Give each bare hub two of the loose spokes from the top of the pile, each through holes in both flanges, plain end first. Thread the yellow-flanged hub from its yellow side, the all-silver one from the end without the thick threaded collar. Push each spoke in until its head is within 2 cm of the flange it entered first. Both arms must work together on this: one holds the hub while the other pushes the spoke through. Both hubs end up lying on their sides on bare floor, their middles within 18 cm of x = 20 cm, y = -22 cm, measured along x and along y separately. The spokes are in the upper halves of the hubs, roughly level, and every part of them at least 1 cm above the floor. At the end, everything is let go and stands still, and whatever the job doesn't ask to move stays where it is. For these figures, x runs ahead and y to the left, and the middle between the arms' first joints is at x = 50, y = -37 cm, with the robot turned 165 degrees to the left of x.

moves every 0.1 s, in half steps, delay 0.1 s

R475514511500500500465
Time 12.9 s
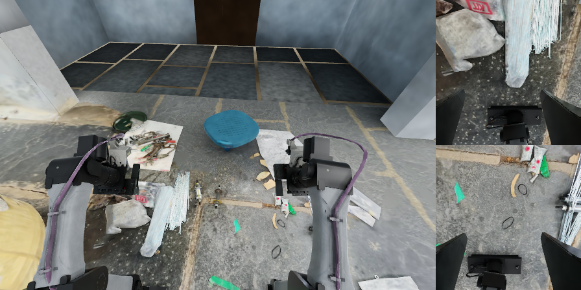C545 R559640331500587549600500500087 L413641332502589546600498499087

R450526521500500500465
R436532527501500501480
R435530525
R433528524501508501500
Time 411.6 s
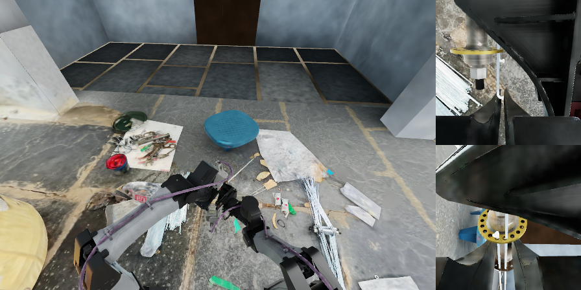C545 R495664353426504567498400505017 L487669335535585539575499434003

L490498493
L490498493
L490498493
L493498493
L493498493
L492498494
L492498494
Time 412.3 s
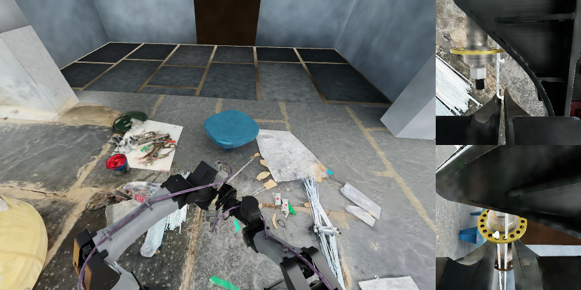C545 R495664353426504567498400505017 L487669335535585539575499434003

L489504491
L489508489
L487508487
L486508486
L483506483
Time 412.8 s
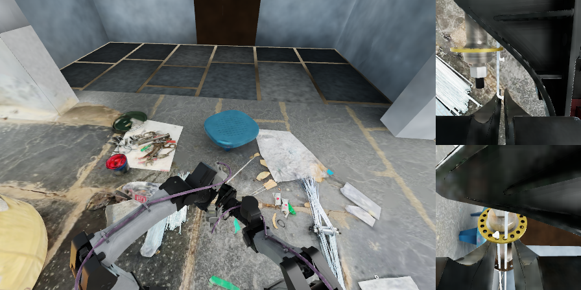C545 R494664353425504566498400505017 L486669334536585540575499434003

L486506486
L489506489
L490506490
L489506491
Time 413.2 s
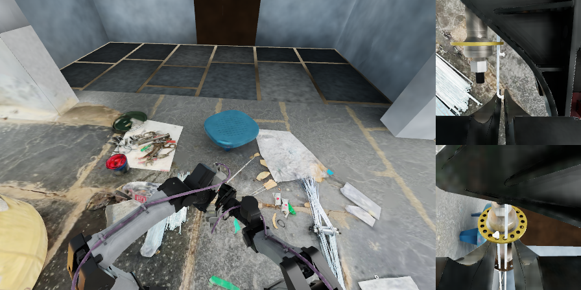C545 R494664353425505566498400505017 L485669334536584540575499434003

L490506493
L492506491
L492506491
L492506491
L492506491
L492506491
L492506491
L490506493
L492506494
L496506496
L496506496
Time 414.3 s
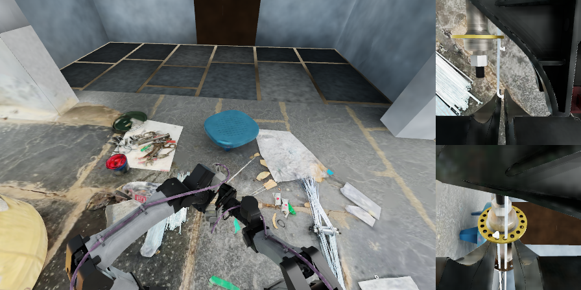C545 R495664353426505567498400505017 L485669333535585540575499434003

L496506496
L496506496
L496506496
L496506496
L497506497
L499506499
L500506500
L501506499
L501506499
L500506500
L506506506
L511506511
L520506520
L527506530
L527506530
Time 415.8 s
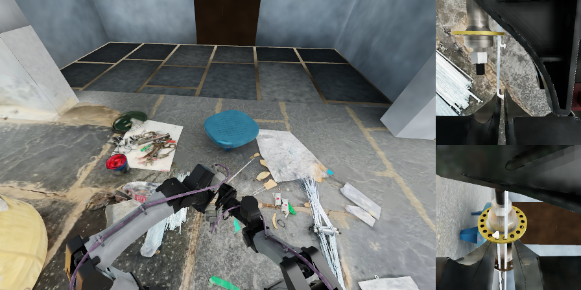C545 R495664353426505567498400505017 L485669333535585540575500434003

L530504530
L530504530501502499500
L531504531
L528504528
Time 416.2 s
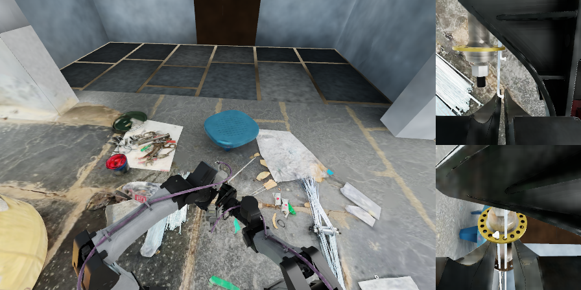C545 R495664353426505568498400505017 L486669335534585540575500434003

L528504528
L530504530
L532504530
L531504528
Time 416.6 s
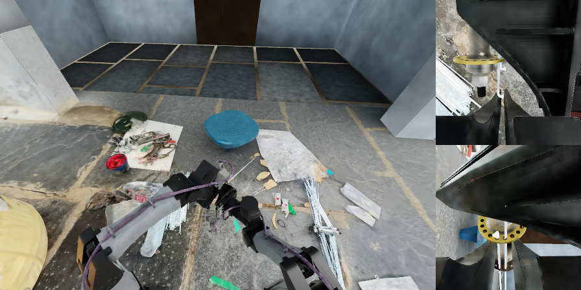C545 R495664353426505568498400505017 L488669337534585540575500434003

L527504524
L521502521
L521502518
L520502517
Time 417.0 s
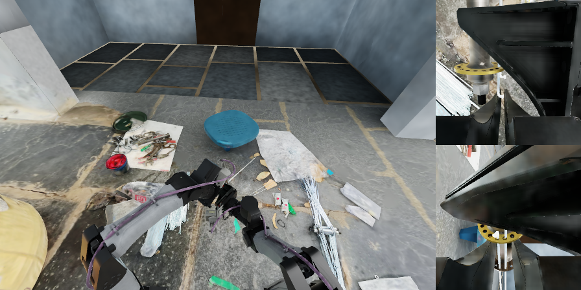C545 R495664353426505568498400505017 L489669338534585540575500434003

L520502517
L520502517
L520502517
L520502517
L518502518
L514502514
L510502507
L510502507
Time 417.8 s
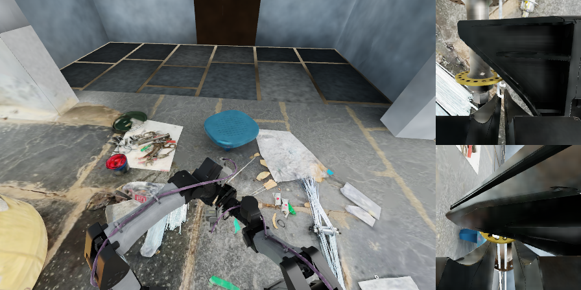C545 R495664353426505567498400505017 L490669340534585540575500434003

L510502507
L510502507
L508502506
L508502506
L507502504
L507502504
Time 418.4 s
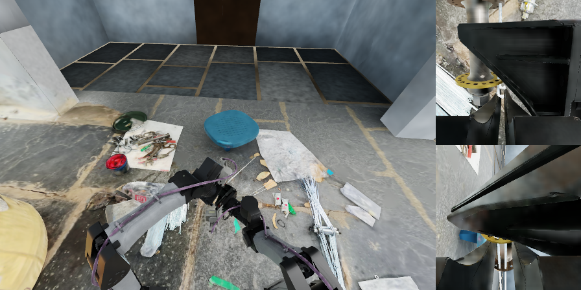C545 R495664353426505567498400505017 L491669340535585540575500434003

L506502503
L506502503
L506502503
L506502503
L506502503
L506502503
L506502503
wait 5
L503502503
L506502506
L504502504
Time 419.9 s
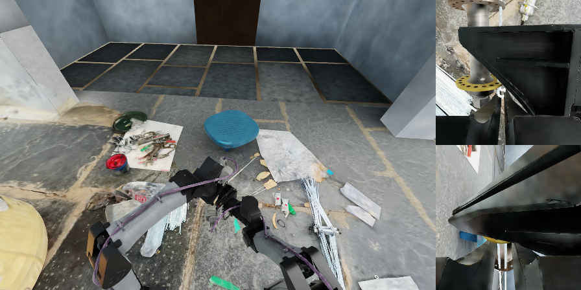C545 R495664353427505568498400505017 L492669341535585540575500434003

R497500497
R494500494
R494500494
R494500494
R494500494
R494500494
R493500496
R493498496
R494498497
R494498497
R493498496
R493498496
R493498496
R494498497
R494498497
R494498497
R494498497
R494498497
R494498497
R494498497
R494498497
R494498497
R496498496
R494498497
R494498497 L490500490
R496498496 L480502480
R494498497 L466494463
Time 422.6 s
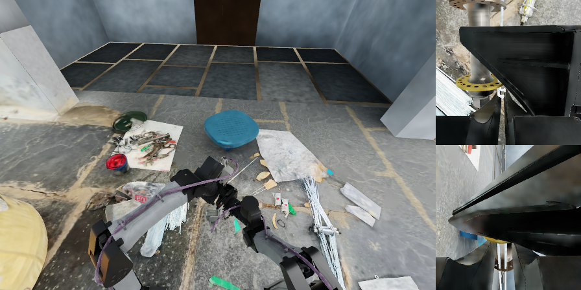C545 R496664354427505569498400505017 L492669341535585540575500434003

R497498497 L455486449
R503498503 L459484453
R516498510500510500490 L444452460501498501523
R523500517500514500490 L425422464503498500523
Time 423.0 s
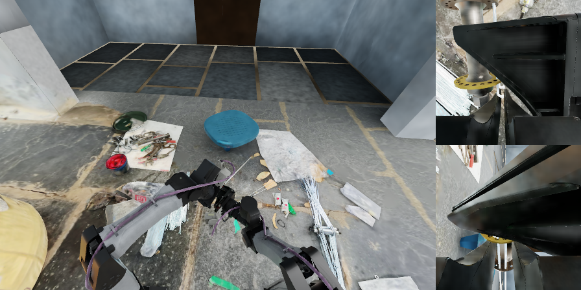C545 R492664351422505563498400505017 L488669337535585539575500434008

R525500517500516500490 L439426473506500497514
R527500518500516500490 L459442498511498494500
R528500520500516500490 L479470496507500499500
R527500518500516500490 L483488491
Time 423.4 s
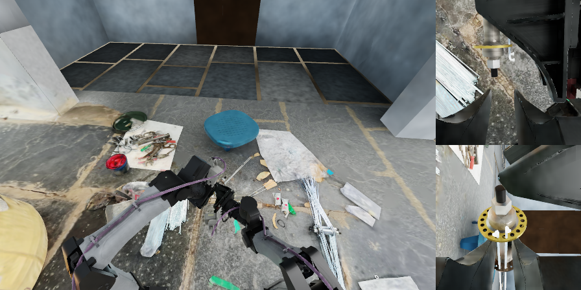C545 R492664351422505562498400505017 L482661334535585540575499434026

R527500518500516500490 L483488491
R527500518500516500490 L484488493
R528500520500516500490 L484488493
R527500518500516500490 L484488493
R525500517500514500490 L486488491
R524500516500514500490 L484488493
R524500516500514500490 L487486493
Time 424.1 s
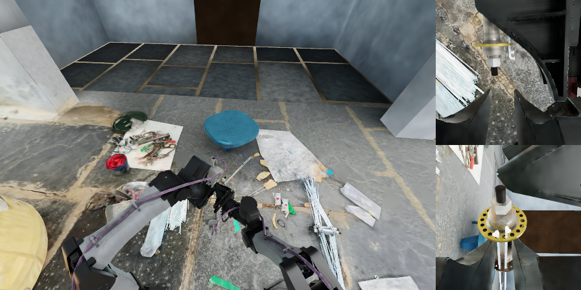C545 R492664351422505562498400505017 L482661334535585539575500434026

R524500516500514500490 L487486493
R524500516500514500490 L486486494
R524500516500514500490 L487486496
R520500514500512500490 L489486494
R516500510500510500490 L489486494
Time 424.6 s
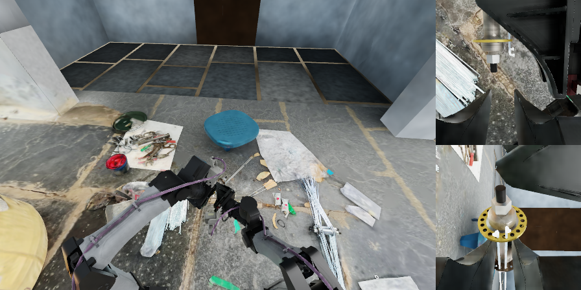C545 R493664352424505564498400505017 L482661334535585539575500434026

R513500507500506500490 L489486494
R508500506 L487486496
R507500504 L487486496
R506500503 L490486496
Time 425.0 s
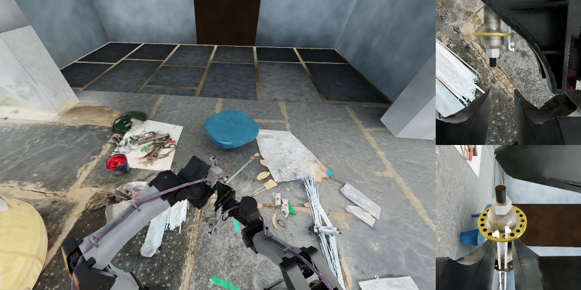C545 R494664352425505566498400505017 L482661333535585539575500434026

R506500503 L490488496
R506500503 L490488496
R506500503 L490488496
R506500503 L490488496
R506500503 L490488496
R504500501 L492490497
L494496500
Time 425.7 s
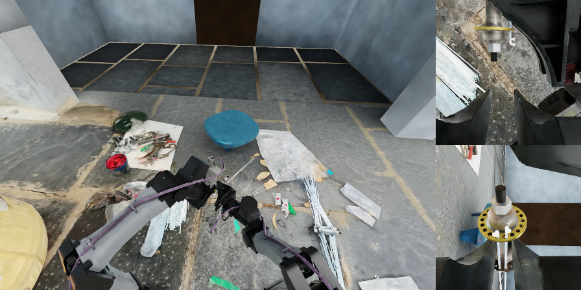C545 R494664353426505567498400505017 L481659333535585540575500434026

L496502501
L499504501
L500504500
L500504500
L506520494497502494474
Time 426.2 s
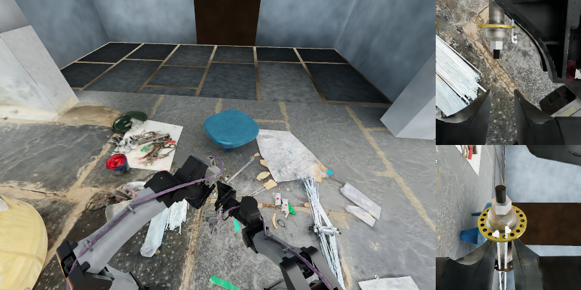C545 R494664353426505567498400505017 L480659333535584541575501434026

L511534492499502487474
L520548489496502484490
L521556485489502486500
L524552487486502489500
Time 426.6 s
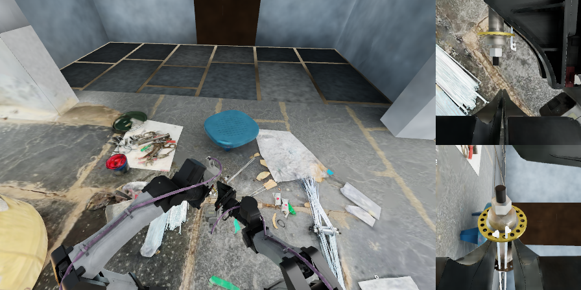C545 R494664353426505567498400505017 L482660334541580545575499434000

L521544490486502491500
L518534496487500496500
L518534499487500499500
L520536503489500500500
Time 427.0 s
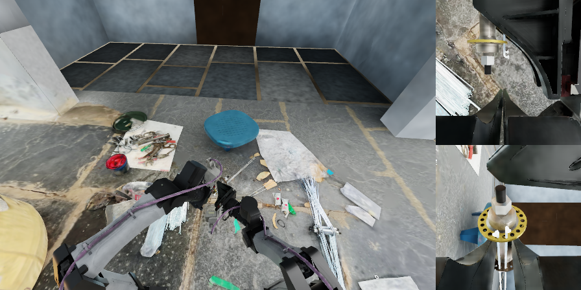C545 R494664353426505567498400505017 L484662334544578544574495433000

L523536509489500500500
L524532510489500500500
L523526509490500499500
L521518507492500497500
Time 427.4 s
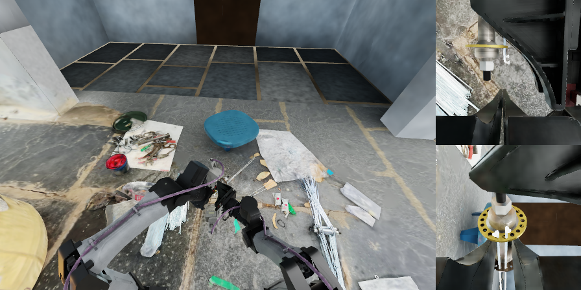C545 R494664353426505567498400505017 L485665335543580542575495434000

L518514504493502496500
L520514503493502496500
L517516503492502497500
L517516503493500499500
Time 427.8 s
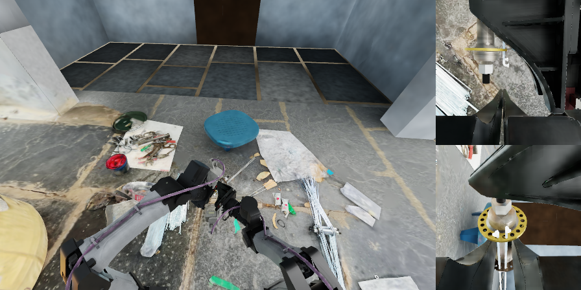C545 R494664353426505567498400505017 L486665336544580542575494434000

L517516503493500499500
L514518503493500499500
L514518503493500499500
L514518503493500499500
L514518503493500499500
L514518503493500499500
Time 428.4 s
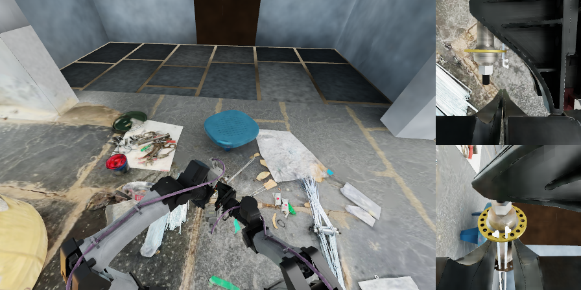C545 R494664353426505567498400505017 L486665336544580542575494434000

L513516501493500499500
L510508499
L507500499
L504498499
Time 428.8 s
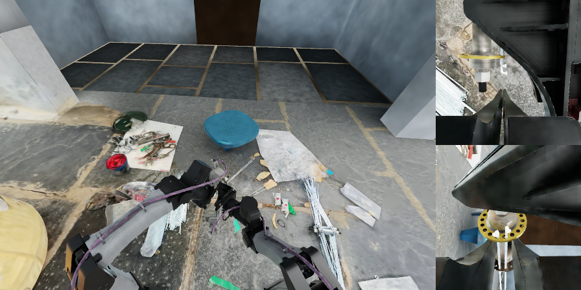C545 R494664353426505567498400505017 L487667336543581540575492434000

L504498499
hold
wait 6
L508502506501502499500
L514502511
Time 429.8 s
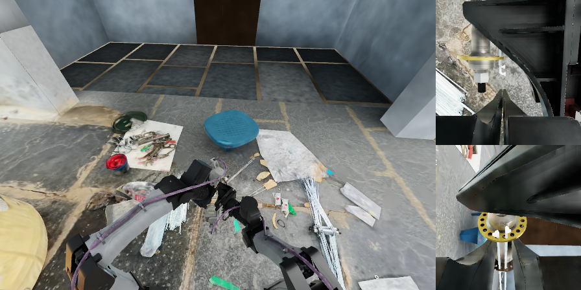C545 R494664353426505567498400505017 L488667336544581540575491434000

L514502511
L511500511500500497500
L511498511
L513496513
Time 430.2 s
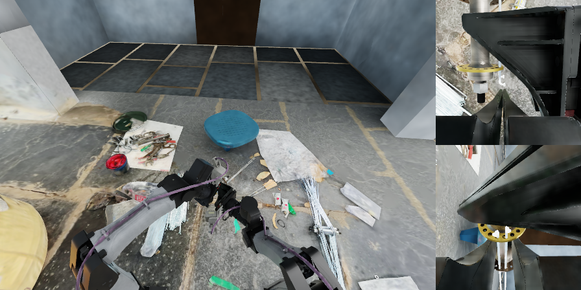C545 R494664353426505567498400505017 L490667338545580539575491434000

L514498514
L514500514
L511500511
L506500506
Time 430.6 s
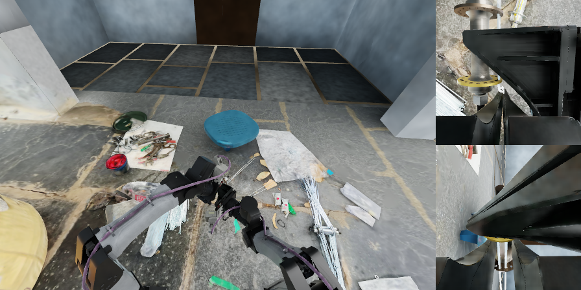C545 R494664353426505567498400505017 L492667340545580540575490434000

hold
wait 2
L487492484
L473484470
L472484469
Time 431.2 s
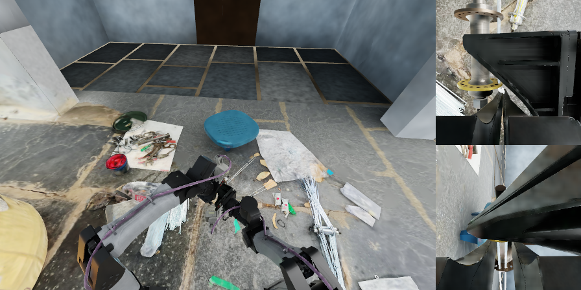C545 R494664353426505567498400505017 L492667341545580539575490434000

L446456463501500499517
L424440460500500500517
L435450471500500500513
L466460489506502497500
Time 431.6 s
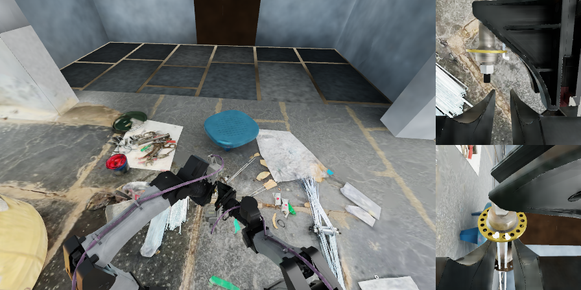C545 R494664353426505567498400505017 L485661336544581538576489436017

L489476494508504497500
L489488494
L489488494
L489490494
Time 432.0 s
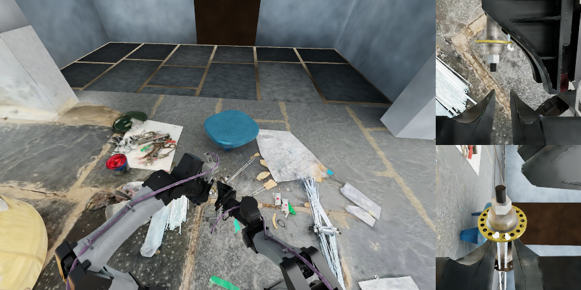C545 R494664353426505567498400505017 L483659335545580539575489435017

L489488494
L489490494
L489488494
L489488494
L489490494
L489488494
L489490494
L489490494
L489490494
L489488494
L489490494
L490492493
L490494496
L490496496
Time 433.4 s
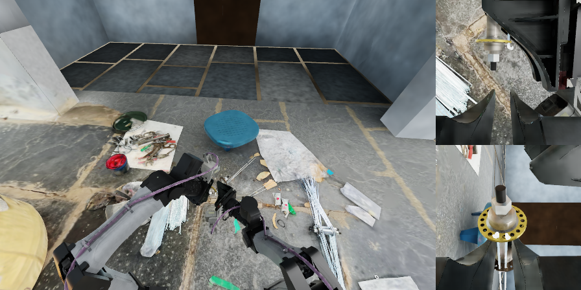C545 R494664353426505567498400505017 L483658335546579540575489435017

L490496496
L492496494
L492496494
L490496496
L490496496
R486512514489500489490 L473492498499486504527
R469526528479500479490 L456486504496472507527
R463516534479500473490 L438490511496458510515
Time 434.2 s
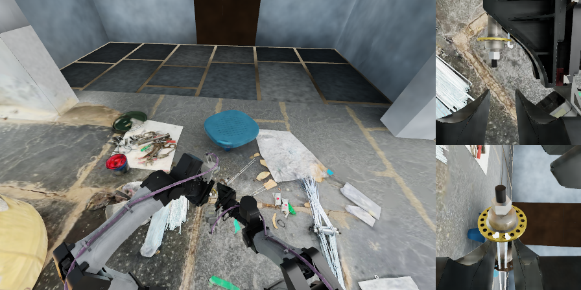C545 R495669353427514566494401514017 L482658334544581539576489436036

R459492538489498475490 L429492522500448508500
R465500532489498472490 L416508521497444511500
R466514528485498470490 L407516519497442511500
R470516524486496472490 L398526517497446511500
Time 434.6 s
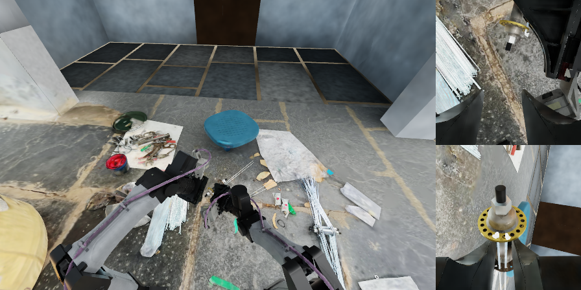C545 R492675356432537563479407531017 L473658337532583545589491454044

R472510525489496475490 L395538511493450513500
R473504524492496477490 L407542508493458513500
R473502521492494480490 L409546508493466513500
R473504518492494480490 L408546507494470511500
